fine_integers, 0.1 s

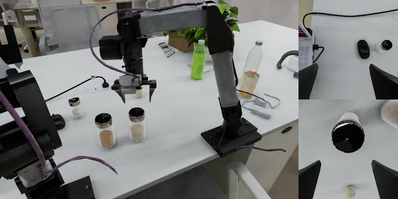R 169 -10 152, -33 11 -94, 42 91 -4, 86. L 273 356 312, 83 1 -56, 2 -100 0, 87. Camera -368 195 560, 74 -35 -58, -43 -90 -1
16898,-995,15202,-6126,-27159,-555,8603,27268,35607,31184,-27638,-186,-14722,8700

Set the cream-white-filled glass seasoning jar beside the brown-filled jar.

18763,-2217,16979,-6786,-27183,-1112,8700,27270,35608,31188,-27625,-183,-14739,8700
